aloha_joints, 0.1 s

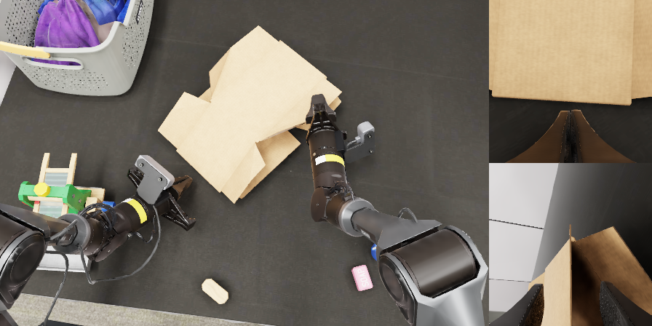R joints 31 128 -61 29 -51 61, 513 -113 97, 96 12 -24, -20 -26 -95, 40. L joints -16 112 -27 20 -47 -4, 346 139 37, 67 -47 -57, -57 -82 1, 0. Camera 85 -12 854, 36 4 -93, 12 -99 0
[-0.276, 1.960, -0.463, 0.348, -0.815, -0.073, 0.00, 0.549, 2.226, -1.068, 0.509, -0.884, 1.070, 0.40]

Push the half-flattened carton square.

[-0.302, 2.085, -0.537, 0.321, -0.868, -0.051, 0.00, 0.549, 2.227, -1.070, 0.508, -0.884, 1.069, 0.40]
